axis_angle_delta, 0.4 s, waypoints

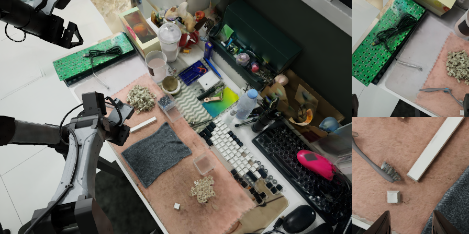R 188 163 68, 25 14 -96, 53 -85 2, 39. L 200 417 308, 38 26 -89, 55 -84 -1, 98. Camera 225 -132 785, 20 31 -93, 84 -55 0

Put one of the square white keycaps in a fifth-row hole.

right position: -0.2 0.9 -1.9; rotation: 0.08 -0.95 -0.31 2.2; gripper: 4.0
